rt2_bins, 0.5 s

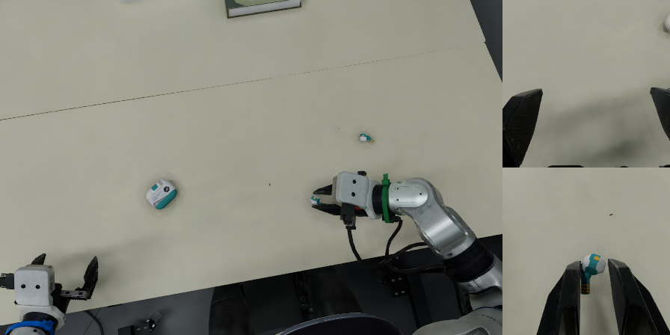R 241 -91 51, 27 75 -60, 94 -34 -1, 18. L 228 355 68, 80 -18 -58, -27 -96 -7, 81. Camera 132 39 763, 26 -3 -96, -21 -98 -2

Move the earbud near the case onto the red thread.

0 151 100 116 128 128 128 255 128 128 128 128 128 128 0
